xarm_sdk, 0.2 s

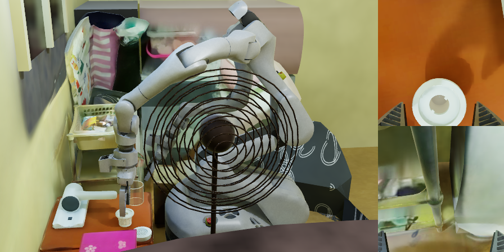R 437 -218 -297, 51 2 -86, 0 -100 -2, 119. L 488 415 -127, 5 -1 -100, -11 -99 0, 78. Base. Camera 313 1910 742, -4 -94 -34, -100 4 0
right.set_servo_cartesian([437.2, -217.7, -296.7, -178.7, -30.5, -0.8])
right.set_gripper_position(844)
left.set_servo_cartesian([488.0, 415.2, -127.4, 179.8, -3.1, -6.4])
left.set_gripper_position(554)
base.move(0.0, 0.0, 0.0)

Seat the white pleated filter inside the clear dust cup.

right.set_servo_cartesian([437.3, -217.7, -296.7, -178.7, -30.5, -0.8])
left.set_servo_cartesian([487.3, 416.1, -128.6, 180.0, -3.1, -6.5])
left.set_gripper_position(560)
base.move(-0.1, 0.1, 0.0)
